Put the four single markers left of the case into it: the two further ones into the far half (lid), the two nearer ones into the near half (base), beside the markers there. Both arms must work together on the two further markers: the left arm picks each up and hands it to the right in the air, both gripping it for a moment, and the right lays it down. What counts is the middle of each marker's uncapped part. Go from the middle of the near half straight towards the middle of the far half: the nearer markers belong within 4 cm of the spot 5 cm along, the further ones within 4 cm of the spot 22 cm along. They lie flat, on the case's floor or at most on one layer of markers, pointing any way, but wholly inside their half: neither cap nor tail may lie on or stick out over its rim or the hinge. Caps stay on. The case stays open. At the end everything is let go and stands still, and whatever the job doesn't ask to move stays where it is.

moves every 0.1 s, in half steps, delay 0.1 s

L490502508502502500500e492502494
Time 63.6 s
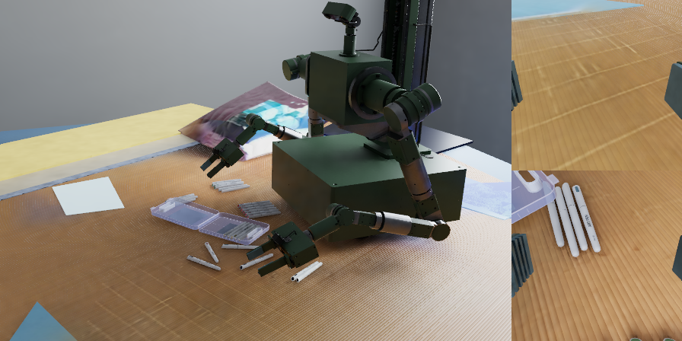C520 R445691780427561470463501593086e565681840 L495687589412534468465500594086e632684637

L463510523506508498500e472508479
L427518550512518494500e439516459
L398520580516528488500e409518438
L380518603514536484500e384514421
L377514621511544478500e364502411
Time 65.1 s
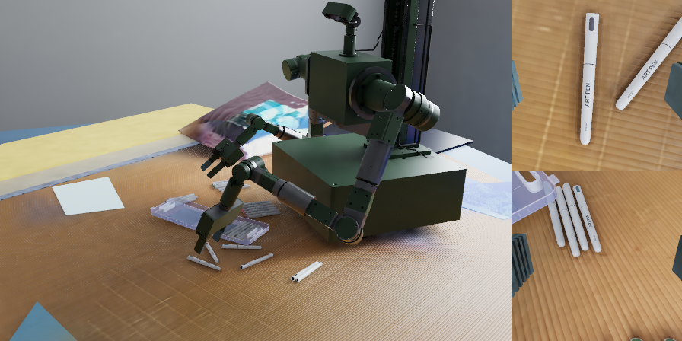C520 R445691780427561470463501593086e565681840 L460696634467592522555500584086e557658586

L502496488496502496500e490486492
hold
hold
hold
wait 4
L502512500500500500484
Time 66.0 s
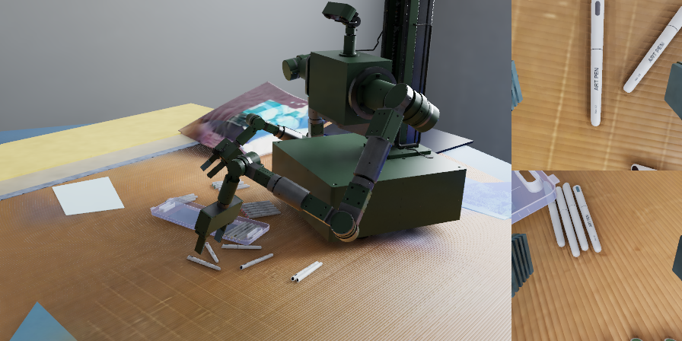C520 R445691780427561470463501593086e565681840 L460696632469593520556501583080e554654584

L502524500502500500484
L502528500502500498460
L502526500500502498465
L502522500500502500480
L502520500
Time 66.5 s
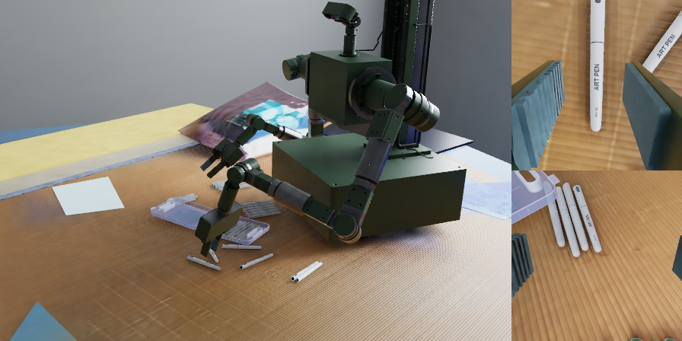C520 R445691780427561470463501593086e565681840 L461702632469593521556500583034e556656584

L502518502
L502516500
L502512500
L500512500
L500512500
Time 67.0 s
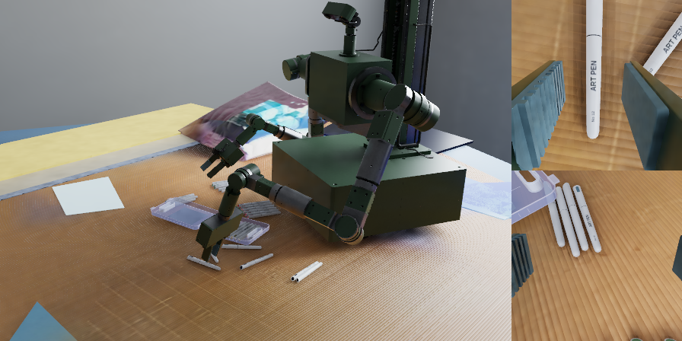C520 R445691780427561470463501593086e565681840 L461705632469593521556500583034e557657585

L500512500
L500510500
L500508500
L500508500
L500510500
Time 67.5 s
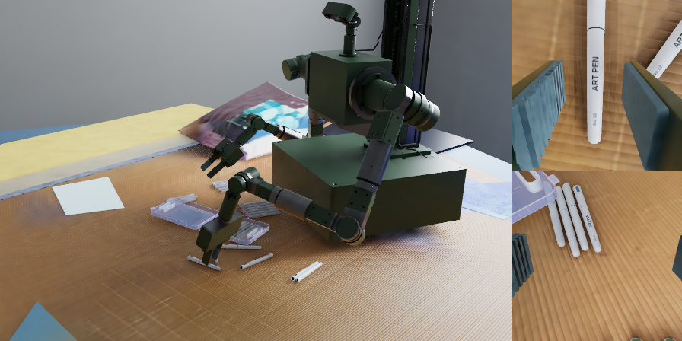C520 R445691780427561470463501593086e565681840 L461708632469593521556500583034e558658585

L502510500
L502508500
L500506500
L500508500
L500508502
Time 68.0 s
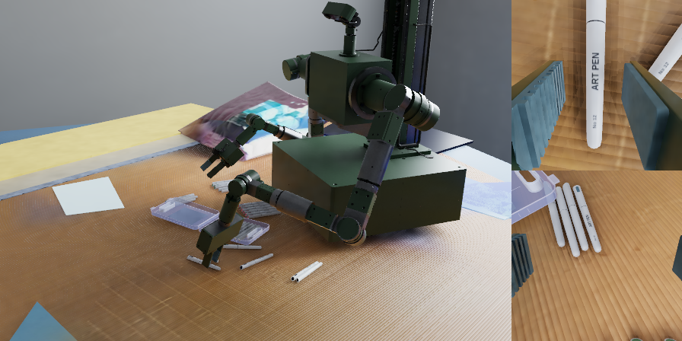C520 R445691780427561470463501593086e565681840 L461710632469593521556500583034e559659585

L500508502
L500510500
L500506500
hold
hold
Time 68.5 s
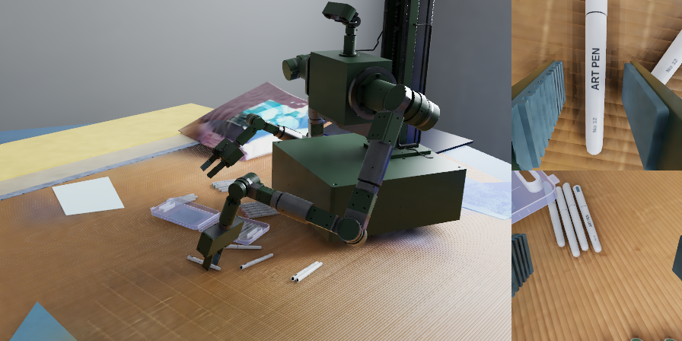C520 R445691780427561470463501593086e565681840 L461712632469593521556500583034e559659586

hold
hold
L500500500500500500466
L498500500500500500466
L498500500500500500481
L500500500500500500489
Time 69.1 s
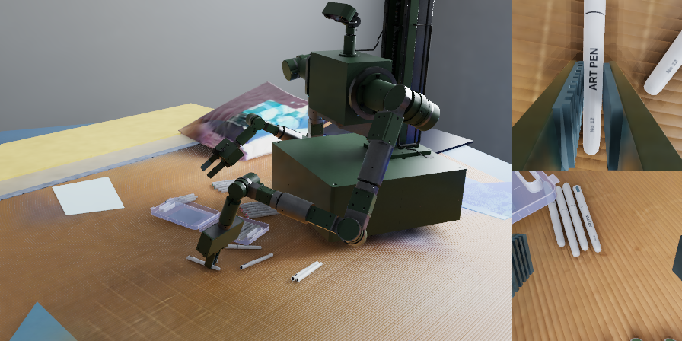C520 R445691780427561470463501593086e564681840 L461712632469593521556500583011e559659586

L502500500500500500489
L500500500500500500489
R500490500 L500490500
R500480498 L500482502500502500490
R500466492502492496490 L498472510500510500490
R500458488504486494490 L494462518500518500490
R498454484506480494482 L489464526500526500490
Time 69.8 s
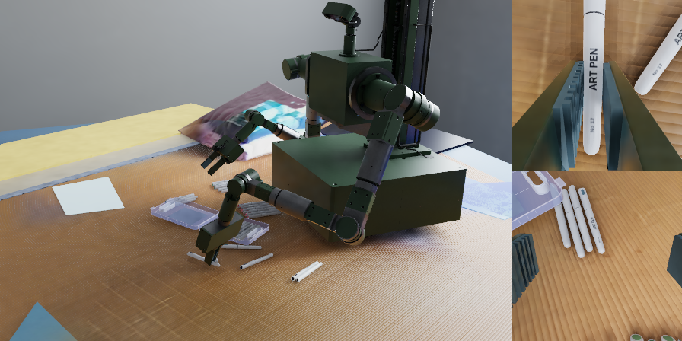C520 R445685779430564467458501591076e555682841 L461707634471593523562500579011e556657586

R501458478508476490485 L487470532500532500490
R499458478508474490480 L485474536500532500490
R499458476508474492485 L485472536500534500490
R499460476508476492492 L485472536500534500490
R499460476508474490500 L485472536500534500490
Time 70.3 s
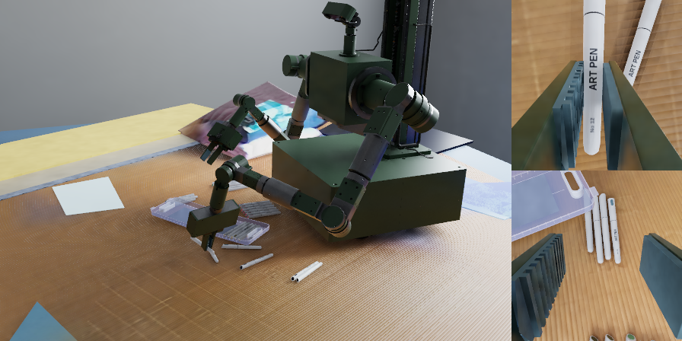C520 R446675773445572458439499579044e530681842 L457700643480593531583500555011e546650587

R499462478508476490500 L487474534500532500490
R498462480508478492500 L487476532500530502490
R498472484504484494500 L491482524500520500490
R498482490502490496500 L494488514500512500490
R500492496502494498500 L496494506500506500490
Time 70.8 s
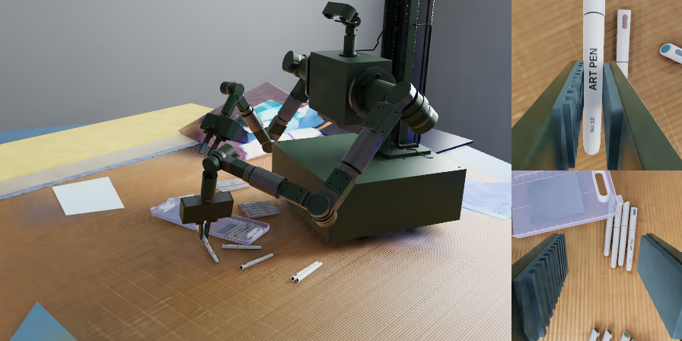C520 R446668769458578454426500567043e510678838 L455695649487593534594500535011e539644590

Le500506508
Le502508508
hold
hold
hold
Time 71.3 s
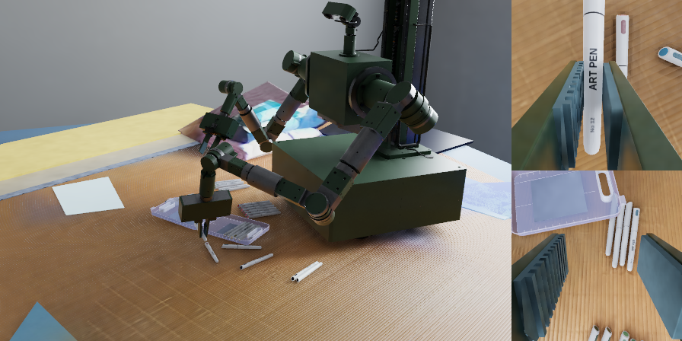C520 R446667769459579454425500567043e507677837 L455694650487593535594500534011e538644592

R496502494e500500496
R491506478498494498500e492502484
R483508456496488496500e483502466
R476512431494484494500e471500447
R470514407494478492500e462498433
R471514385494472492500e454492419
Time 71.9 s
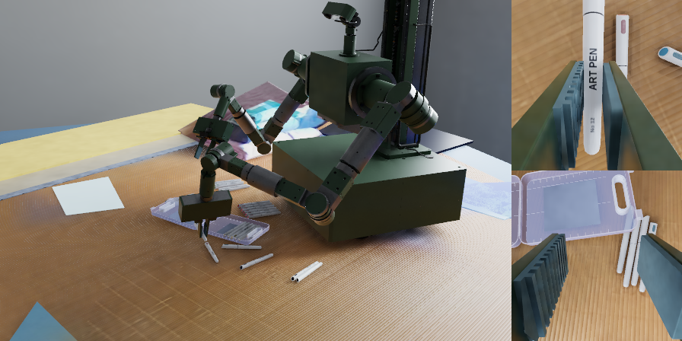C520 R441670755469579448418505557043e502677827 L455694650487593535594500534011e538644592

R473514365494468492500e450486407
R479514351496464494500e448480399
R488510340498460496500e446470393
R498510332500458496500e447460389
R510508330504456500500e451452387
